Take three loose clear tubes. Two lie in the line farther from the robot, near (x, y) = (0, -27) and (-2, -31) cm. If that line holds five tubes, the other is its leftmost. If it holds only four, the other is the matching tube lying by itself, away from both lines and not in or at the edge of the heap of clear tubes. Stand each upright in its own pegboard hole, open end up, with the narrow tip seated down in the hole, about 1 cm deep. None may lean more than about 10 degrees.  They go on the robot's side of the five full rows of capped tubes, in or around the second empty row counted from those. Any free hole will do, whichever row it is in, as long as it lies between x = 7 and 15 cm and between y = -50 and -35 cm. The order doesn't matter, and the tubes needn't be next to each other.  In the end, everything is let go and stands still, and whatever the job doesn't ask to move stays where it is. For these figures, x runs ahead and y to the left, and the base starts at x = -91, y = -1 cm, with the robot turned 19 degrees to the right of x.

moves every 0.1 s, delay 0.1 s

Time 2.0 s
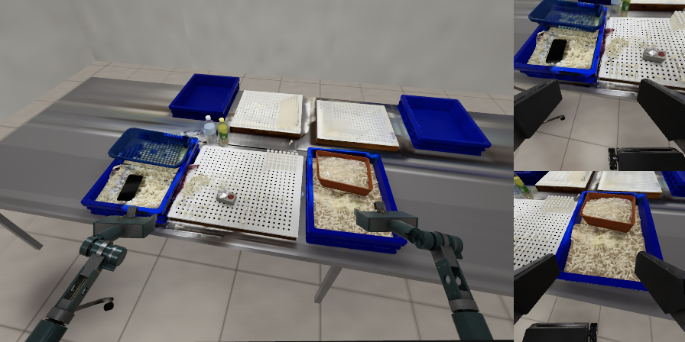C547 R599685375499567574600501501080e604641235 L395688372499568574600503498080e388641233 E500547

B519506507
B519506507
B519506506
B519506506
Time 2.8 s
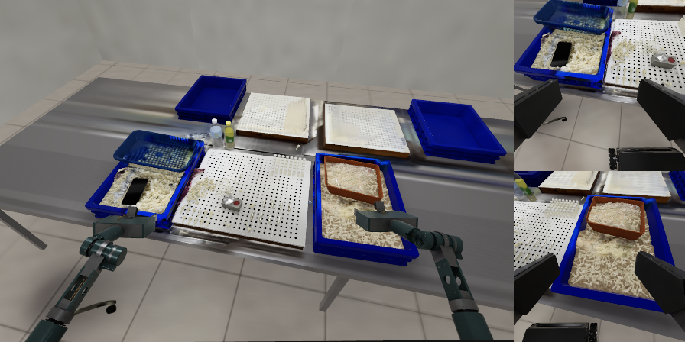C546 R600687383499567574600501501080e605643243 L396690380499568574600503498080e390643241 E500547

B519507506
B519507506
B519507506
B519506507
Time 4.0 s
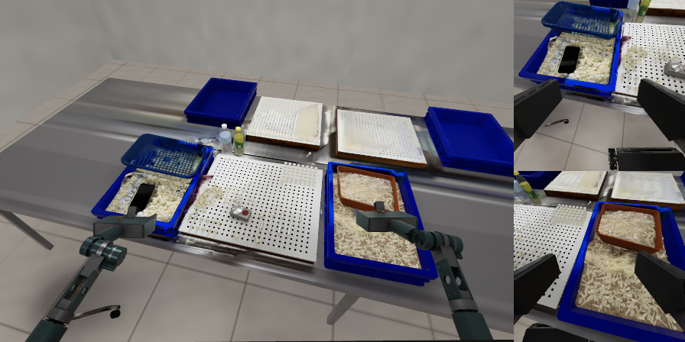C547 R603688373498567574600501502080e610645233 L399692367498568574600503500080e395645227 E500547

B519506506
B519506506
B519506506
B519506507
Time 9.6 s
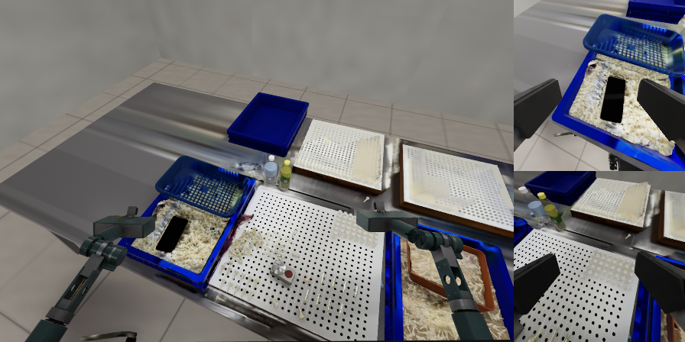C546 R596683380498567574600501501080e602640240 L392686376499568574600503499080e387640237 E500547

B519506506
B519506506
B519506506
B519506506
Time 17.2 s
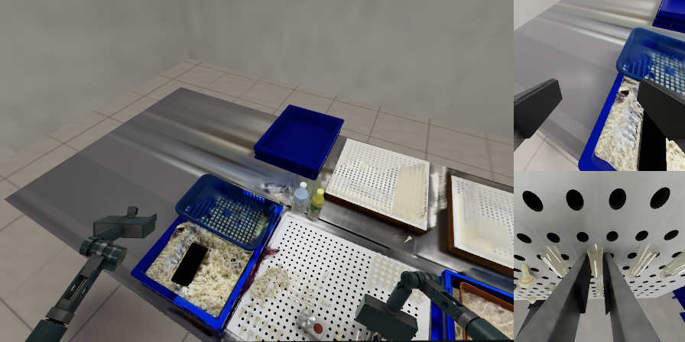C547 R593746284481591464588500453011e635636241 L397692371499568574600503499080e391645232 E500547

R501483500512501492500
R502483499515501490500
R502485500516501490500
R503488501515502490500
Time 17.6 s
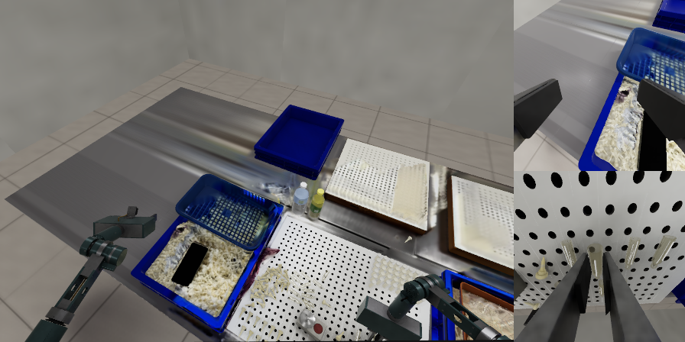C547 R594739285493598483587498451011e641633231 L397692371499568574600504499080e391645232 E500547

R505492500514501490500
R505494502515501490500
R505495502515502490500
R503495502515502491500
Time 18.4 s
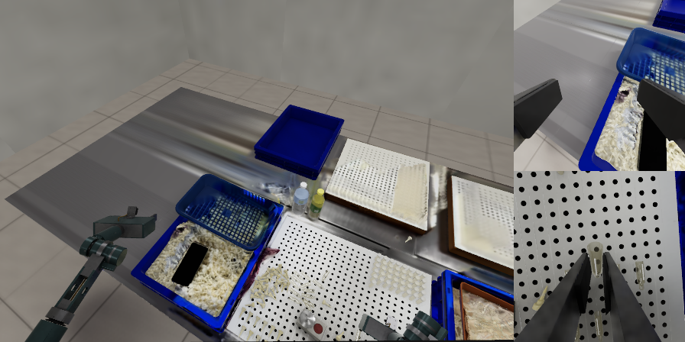C547 R600733290525592531583496445011e637632211 L397692371499568574600504499080e391645232 E500547

R503495502515502491500
R503494502515502491500e480502484
R504495501515502490500
R504495503515502490500
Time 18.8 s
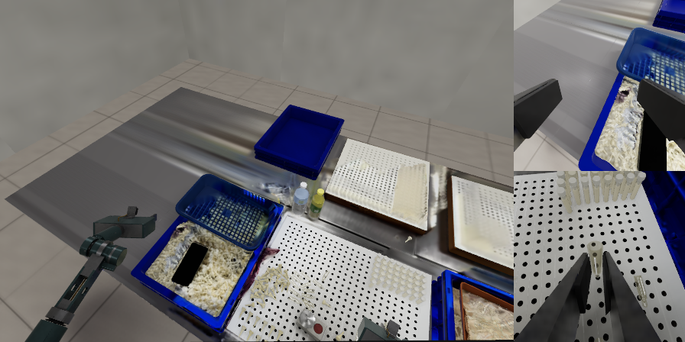C547 R602729292539577551581497442011e629633203 L397692371499568574600504499080e391645232 E500547

R504495503514502491500
R503496502513501492500
R501499500506501496500
hold
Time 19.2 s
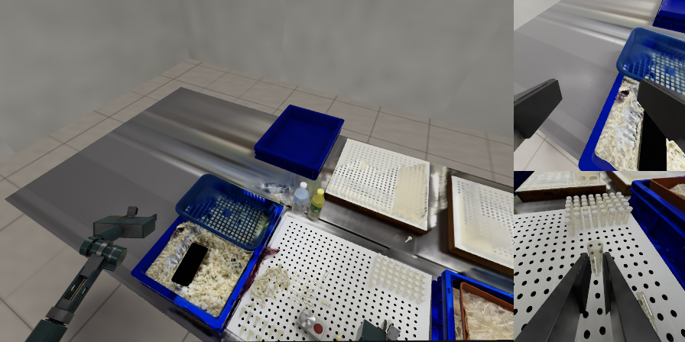C547 R604728293549560563580499440011e620635199 L397692371499568574600504499080e391645232 E500547

hold
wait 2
R508503506502500498500e499502504
R529509522506501495500e498506513
R551515536509503494500e498510523
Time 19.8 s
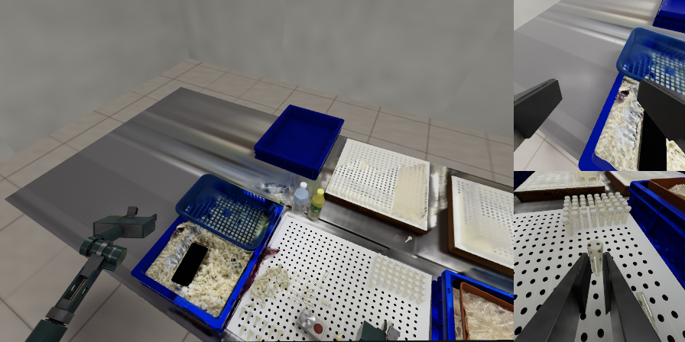C547 R607729294550557565579499439011e619636201 L397692371499568574600504499080e391645232 E500547

R563516541510503493500e497511528
R558514535508503494500e497510527
R538508521505502496500e498506519
R516502509e499502508
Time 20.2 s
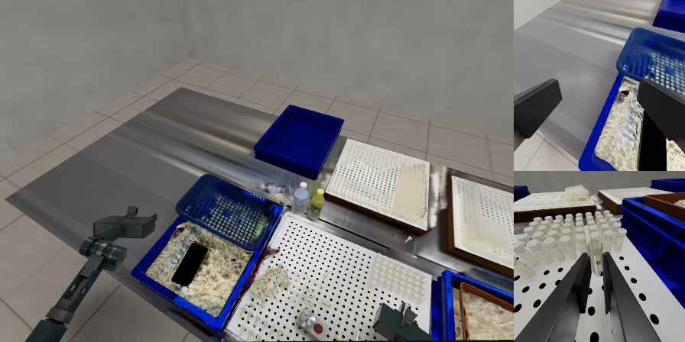C547 R630735310558544569577500436011e618639210 L397692371499568574600504499080e391645232 E500547

R502501501
hold
hold
hold
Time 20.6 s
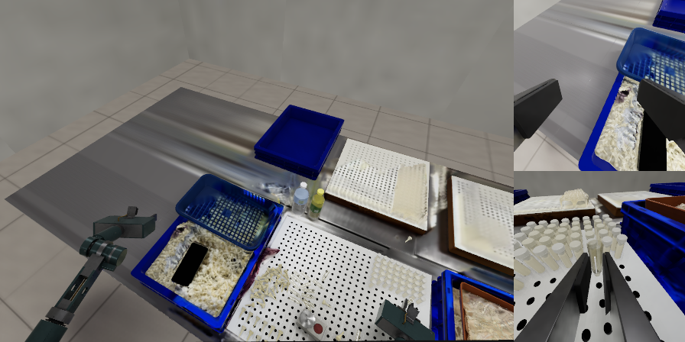C547 R632735312558542570577500436011e618640212 L397692371499568574600504499080e391645232 E500547

hold
R500501499
R499502498
R499503498500500501500
R499503498
R499503498
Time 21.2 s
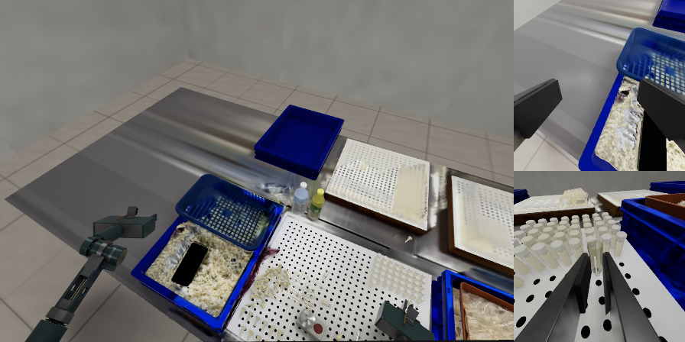C547 R632736311558542570577500436011e617640212 L397692371499568574600504499080e391645232 E500547

R499503498499500501500
R499503499
R500503500
R500503500
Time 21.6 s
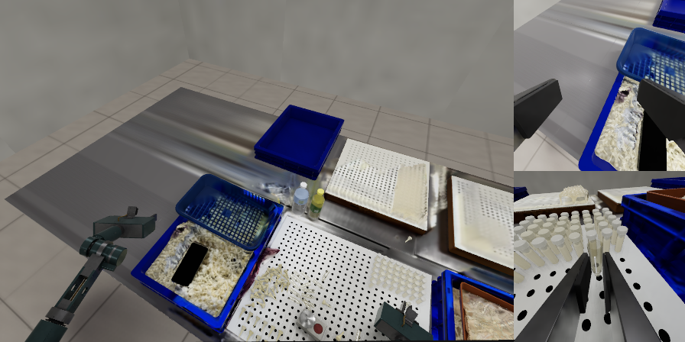C547 R631738310557544569577501436011e617640212 L397692371499568574600504499080e391645232 E500547

R500503499
R499503500
hold
hold
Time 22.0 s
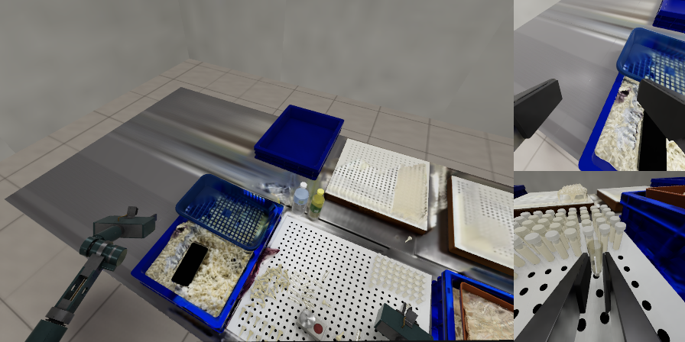C547 R632739310558544569577500436011e616640213 L397692371499568574600504499080e391645232 E500547

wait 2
R500502500
R500503501
R500503502
R500503501
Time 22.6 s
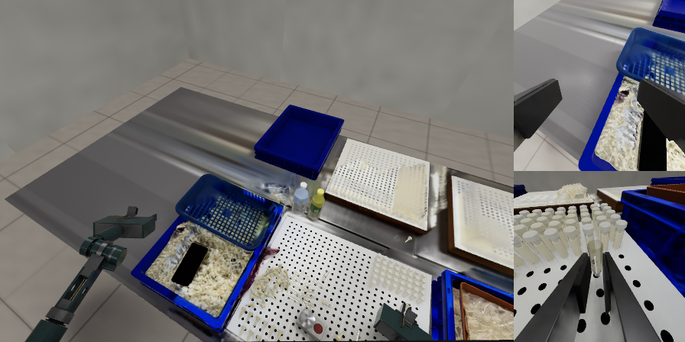C547 R632740310557544569577500436011e616641214 L397692371499568574600504499080e391645232 E500547

R500503500
R500504500
R500503500
R500502500
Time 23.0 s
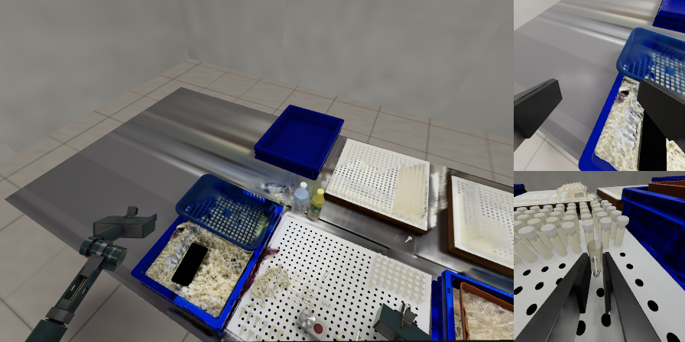C547 R632741310557544569577500436011e615641215 L397692371499568574600504499080e391645232 E500547

R500503500
R500504500
R500504500
R500503500
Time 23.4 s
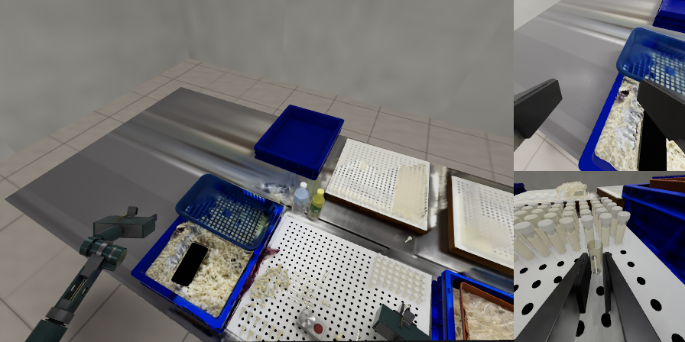C547 R632743310557544569577500436011e614642216 L397692371499568574600504499080e391645232 E500547

R499502501
hold
hold
hold
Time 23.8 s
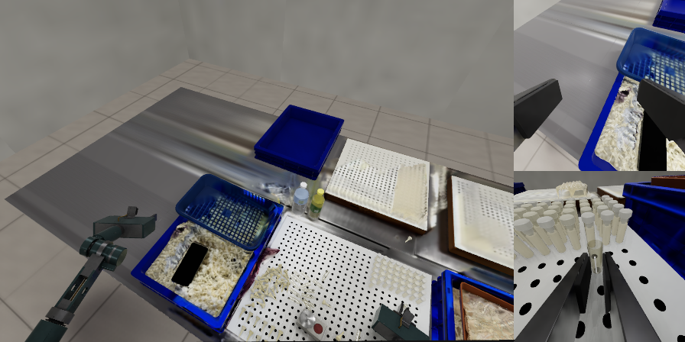C547 R632743310557544569577500436011e614642217 L397692371499568574600504499080e391645232 E500547

hold
R500500500500500500524
R500500500500500500524
R500500500500500500507
hold
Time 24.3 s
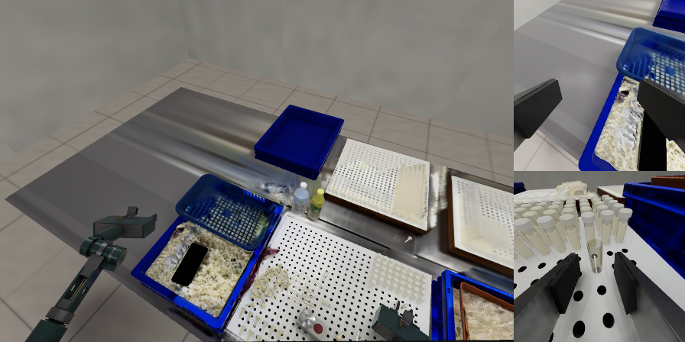C547 R632743310557544569577500436035e614642216 L397692371499568574600504499080e391645232 E500547

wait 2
R497495495
R493491491499500501500
R492490490494500504500
R492489488491499506500
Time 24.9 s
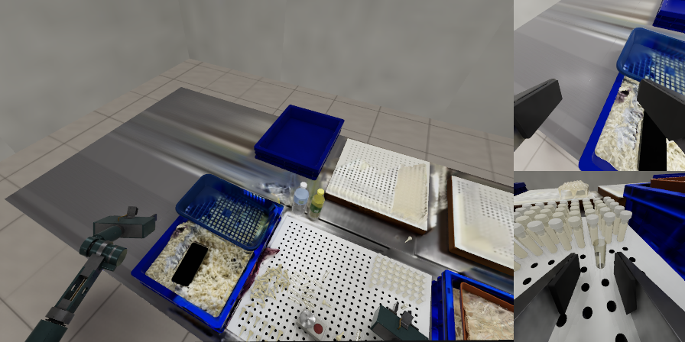C547 R629741308556547568577501436035e616641213 L397692371499568574600504499080e391645232 E500547

R493489490488498508500
R494491493485498509500
R495490497486498509500
R495492499486498509500
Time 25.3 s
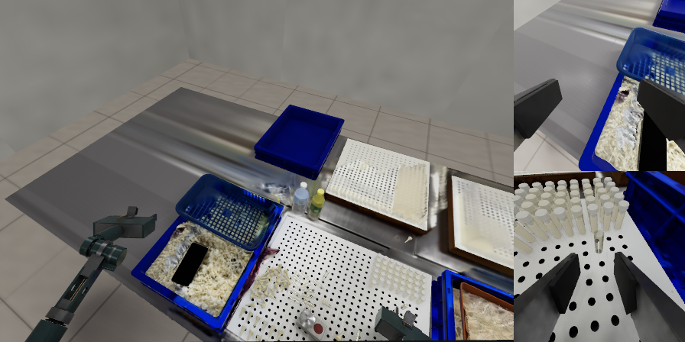C547 R625738304548566558578498438035e626636206 L397692371499568574600504499080e391645232 E500547

R494494498485498510500
R494493498485498510500
R495492499485498510500
R495492500486497509500
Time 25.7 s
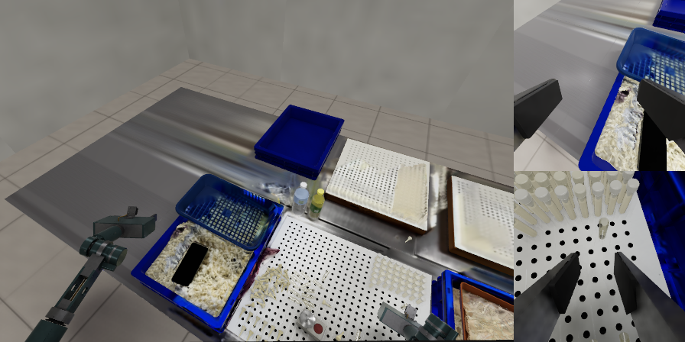C547 R622736302534585540580495441035e639631212 L397692371499568574600504499080e391645232 E500547

R495492500486497509500
R494493498485498509500
R494493499486498509500
R495493500486498509500
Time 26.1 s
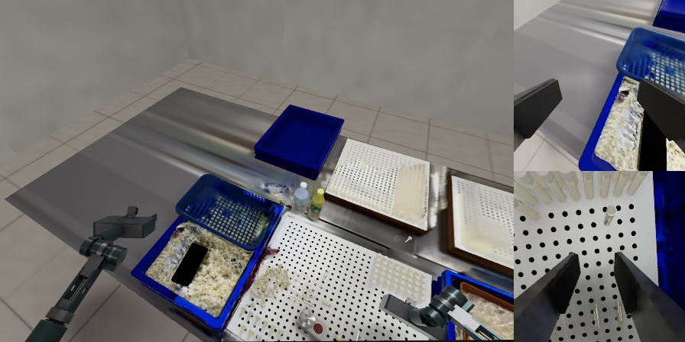C547 R618733301520596520583495444035e649627222 L397692371499568574600504499080e391645232 E500547

R493493499485498510493
R492493499485498510493
R493493499485499510494
R492493499486499510500
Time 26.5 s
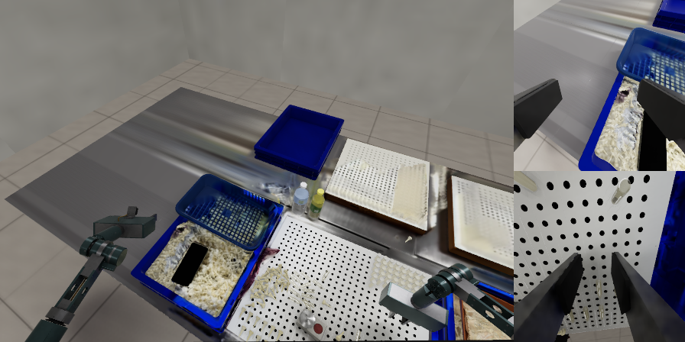C547 R615730299504600497585495448028e652626233 L397692371499568574600504499080e391645232 E500547

R492493499487498509500
R493494498487498508500
R496496502494499504500
R499499503
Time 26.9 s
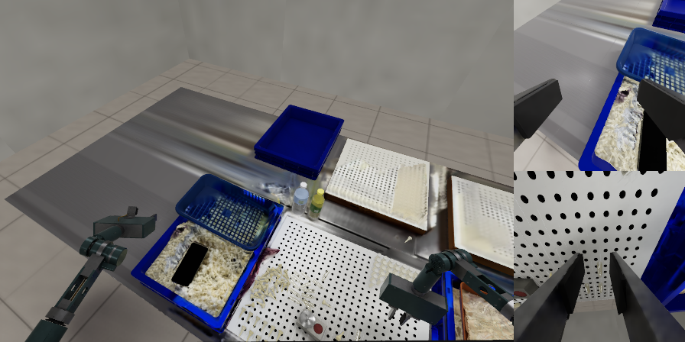C547 R612728298493597478587495451026e650627241 L397692371499568574600504499080e391645232 E500547

hold
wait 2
R485510494497501503500e489508502
R449529481491501508500e464523507
R418537471487499512500e445531511
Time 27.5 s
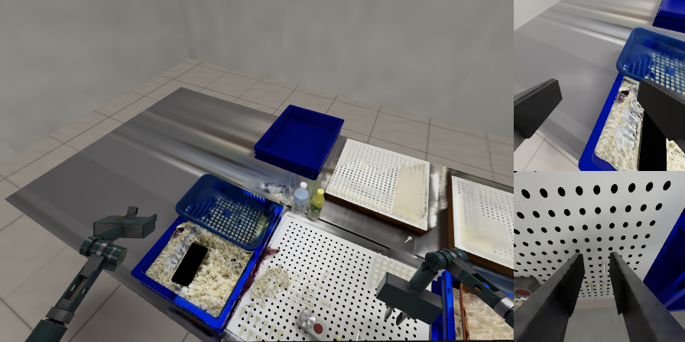C547 R607731296489596474587496451026e646629242 L397692371499568574600504499080e391645232 E500547

R429526475490498510500e454523510
R465510489496499504500e478510504
R492501499
hold
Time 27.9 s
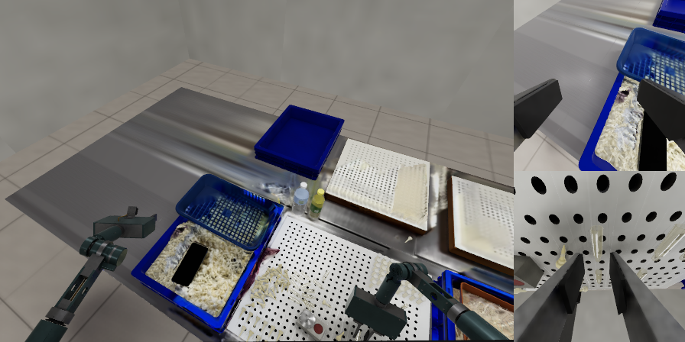C547 R584740287480590462588500453026e631637245 L397692371499568574600504499080e391645232 E500547

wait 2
R501504503
R501508505500501500500
R500510502
R499511499
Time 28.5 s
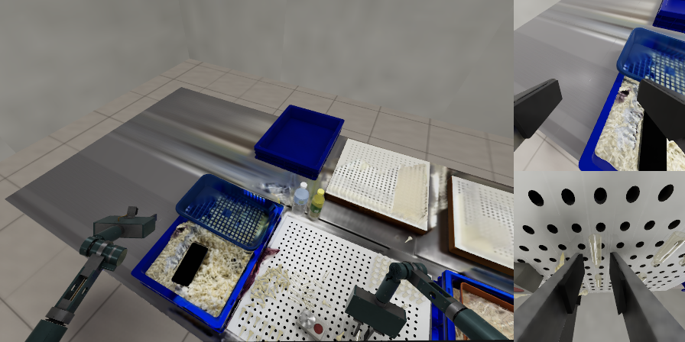C547 R585743288480590462588500452026e630637246 L397692371499568574600504499080e391645232 E500547

R499509499
R499507500
R500504500500500501483
R500501500500500500483
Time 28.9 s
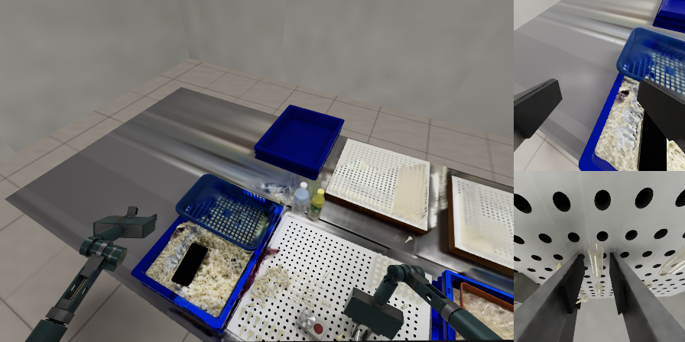C547 R585746288480590462588500452020e628638247 L397692371499568574600504499080e391645232 E500547

R500500500500500500495
hold
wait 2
R500493500504500497500
R500485501509500495500
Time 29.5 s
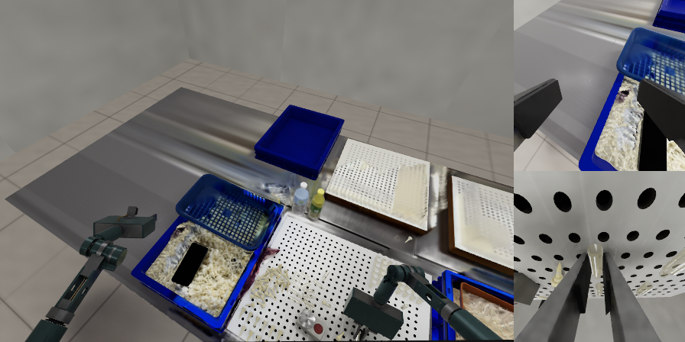C547 R584746289480591464588500452011e629638245 L397692371499568574600504499080e391645232 E500547

R501483499513500494500
R502483498515500492500
R503486499516499492500
R502488501516499492500
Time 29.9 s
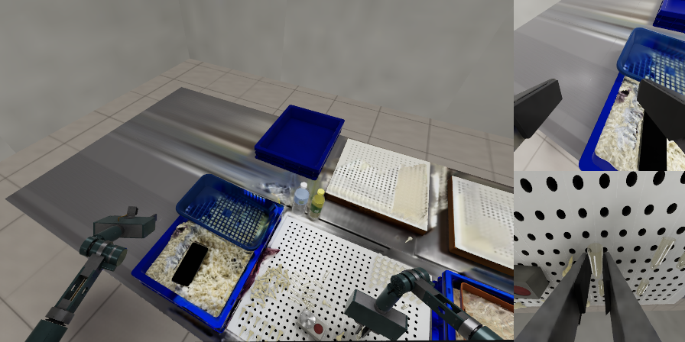C547 R585739291490598484587501451011e636636236 L397692371499568574600504499080e391645232 E500547

R504491501516500492500
R505495502516500492500
R505495501515500492500
R504495502516500492500
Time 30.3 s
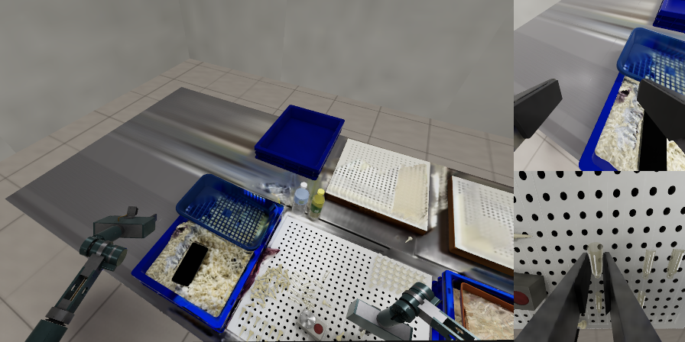C547 R588735293504599510588502452011e639634225 L397692371499568574600504499080e391645232 E500547

R505495502516500491500
R504495500515500491500
R504495501516499492500
R504495502516499492500
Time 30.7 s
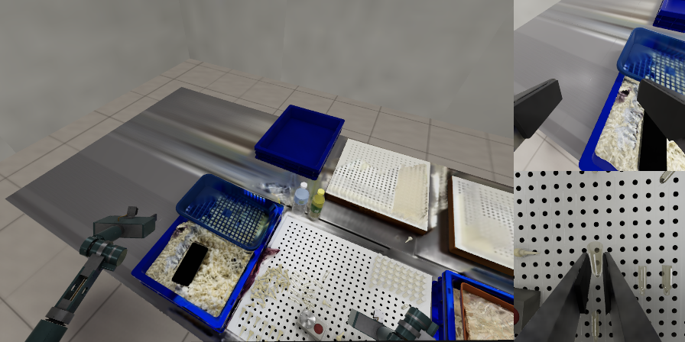C547 R591733295517592535588502453011e636633214 L397692371499568574600504499080e391645232 E500547

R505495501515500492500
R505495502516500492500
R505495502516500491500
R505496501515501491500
